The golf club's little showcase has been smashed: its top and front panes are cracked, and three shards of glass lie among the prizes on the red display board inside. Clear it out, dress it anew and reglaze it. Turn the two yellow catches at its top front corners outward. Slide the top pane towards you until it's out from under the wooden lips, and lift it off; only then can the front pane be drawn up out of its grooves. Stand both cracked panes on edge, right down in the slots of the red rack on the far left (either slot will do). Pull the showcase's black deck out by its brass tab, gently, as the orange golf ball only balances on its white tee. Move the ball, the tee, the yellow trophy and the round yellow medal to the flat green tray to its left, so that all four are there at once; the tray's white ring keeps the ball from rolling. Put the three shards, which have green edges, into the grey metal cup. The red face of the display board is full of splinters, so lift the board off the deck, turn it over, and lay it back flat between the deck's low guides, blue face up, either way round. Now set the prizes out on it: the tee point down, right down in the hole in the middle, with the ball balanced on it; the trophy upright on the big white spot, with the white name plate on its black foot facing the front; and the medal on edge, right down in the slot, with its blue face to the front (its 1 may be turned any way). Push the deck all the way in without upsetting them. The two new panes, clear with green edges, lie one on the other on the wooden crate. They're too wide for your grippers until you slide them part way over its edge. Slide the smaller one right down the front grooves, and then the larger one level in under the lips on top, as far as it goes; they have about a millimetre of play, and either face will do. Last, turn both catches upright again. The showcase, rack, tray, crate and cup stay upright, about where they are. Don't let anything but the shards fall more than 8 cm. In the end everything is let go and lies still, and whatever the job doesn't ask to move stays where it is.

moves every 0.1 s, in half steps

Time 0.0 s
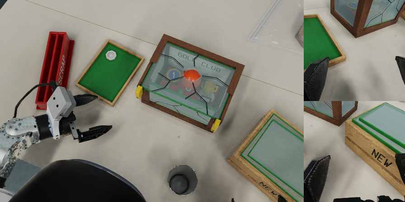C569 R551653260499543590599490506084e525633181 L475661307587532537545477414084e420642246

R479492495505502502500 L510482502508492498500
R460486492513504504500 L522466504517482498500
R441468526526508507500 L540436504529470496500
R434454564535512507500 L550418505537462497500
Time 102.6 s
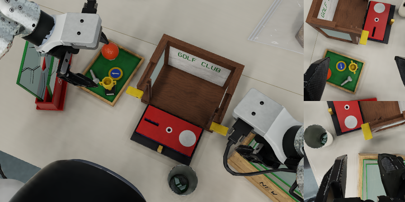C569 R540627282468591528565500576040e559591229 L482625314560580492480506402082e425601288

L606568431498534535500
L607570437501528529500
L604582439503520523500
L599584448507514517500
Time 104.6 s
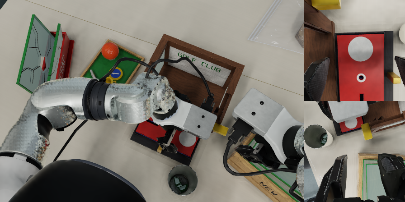C569 R540627282468590528565500576040e559591229 L519660292538591482457501410082e461619296

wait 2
L504516498
L507532496
L507540496
L504540500
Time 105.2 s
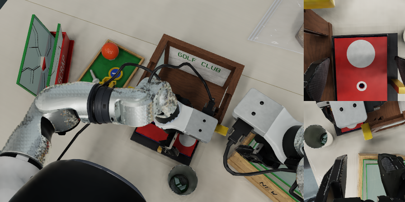C569 R540627282468590528565500576040e559591229 L520664292538591482456501410082e462621295

L503526501
L500514500
L500504500
L499504498
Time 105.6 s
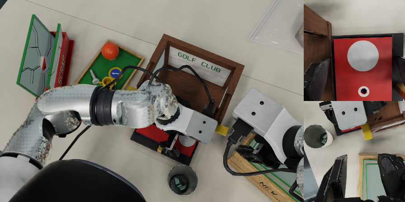C569 R540627282468590528565500576040e559591229 L521666292539591482456501410082e462622294

L497504499
L499504498
hold
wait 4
R500500500500500500540 L500500500498500501478
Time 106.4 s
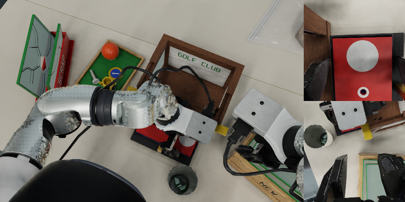C569 R540627282468590528565500576047e559591229 L521667292538591482456501410078e462623294

R500500500500500500540 L500500500498500501478
R500500500500500500529 L498500501498500501488
R500500500500500500510 L497500499500500500492
L499500498500500500492
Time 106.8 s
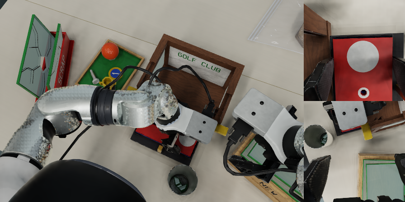C569 R540627282468590528565500576083e559591229 L521667292538591482456500410070e462623294

L499500498500500500492
hold
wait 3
L498488501
L498474501
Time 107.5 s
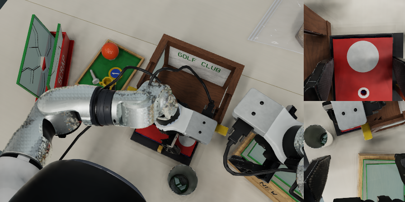C569 R540627282468590528565500576083e559591229 L520666292538591482457501410070e462622294

L500464500
L503458501
L500460500494500488490
L496460502487498475490
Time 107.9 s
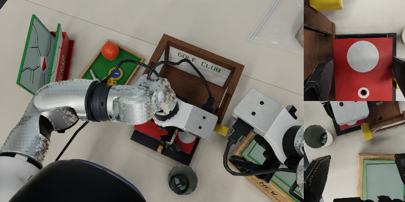C569 R540627282468590528565500576083e559591229 L519661293541589481458500409070e460620295

L495452503480496461490
L499438498475498452490
L497428499472498442490
L496418502471496436490
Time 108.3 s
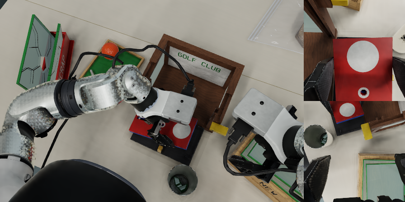C569 R540627282468590528565500576083e559591229 L517654293562572470462495408070e448625294

L494414501470496434490
L496406505471496432490
R492502502505498513500 L492404506470496430490
R482504505509494527500 L488406506468494431490
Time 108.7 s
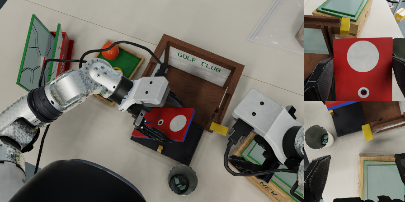C569 R540628282464589528564502577083e559593228 L515642293585538462463490407070e439632287

R466504509520488551500 L482400514466490425490
R458500515530486566500 L481398510464492422490e497554452
R448494521534484575500 L475400513463490420490e511554451
R442486523539484574500 L473402514464490422490
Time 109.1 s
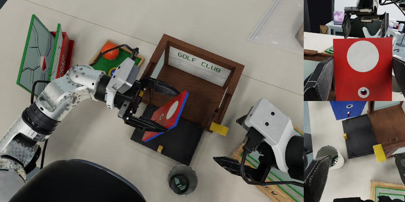C569 R533631284432565534556515582083e561602224 L512627295593489465464484408070e437641279

R435488527539484574500 L472416515468492435490
R429492528538484573500 L476428510473494444490
R430494530532488560500 L482452505481498460490
R435498527526492545500 L487466500488498472490
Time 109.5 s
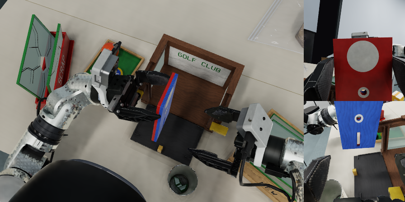C569 R520632289410525536541520589083e559614226 L508616297586457474463481409070e440646274

R451498519517496527500 L493482499493500486490
R468500512509498518500 L495490496496502493490
R486500503504500507500 L497492495
R491500500 L499494494
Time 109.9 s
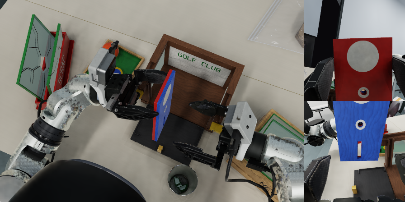C569 R515633291408514536539518590083e557620228 L508615298585454475463481409070e441646273

R498500496 L499494494
R497498495 L499494494
R497498495 L500496496
R497498495 L500498496
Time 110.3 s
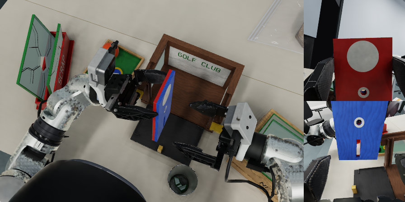C569 R515633291408514537539518590083e557619228 L507614297585453475462481409070e441646273

R498498496
hold
hold
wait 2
R487504505
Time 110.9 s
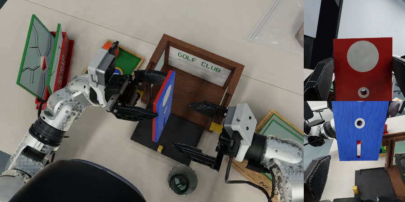C569 R514632291408513537539518590083e557620228 L507614297584453474462481410070e441647273

R474506507
R463508511
R458508511498500496500
R463508511
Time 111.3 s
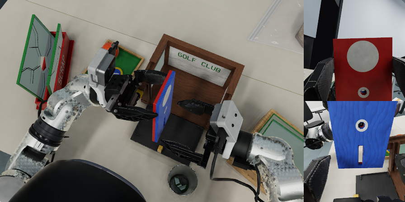C569 R508633293408513537539519590083e556621230 L507614297584453474462481410070e441647273

R469506510
R483504507
R493502504
hold
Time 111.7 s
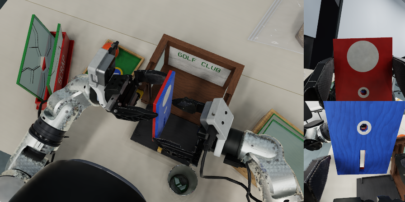C569 R506634293408514537539520590083e556622231 L507614297584453474462481410070e441647273

hold
hold
hold
hold
